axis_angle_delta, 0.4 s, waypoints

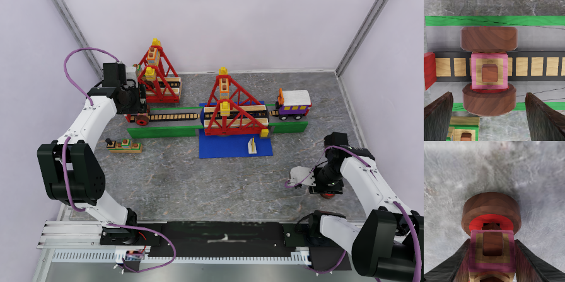R 149 -367 50, 0 -1 -100, 100 -2 0, 31. L 424 311 149, 62 1 -78, 2 -100 1, 54. Camera -110 4 850, 49 3 -87, 1 -100 -3

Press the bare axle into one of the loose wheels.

right position: 0.2 -0.2 1.4; rotation: 0.93 -0.28 0.22 0.3; gripper: 1.8
left position: -0.1 0.0 0.0; rotation: -0.89 0.45 -0.01 0.3; gripper: 5.6
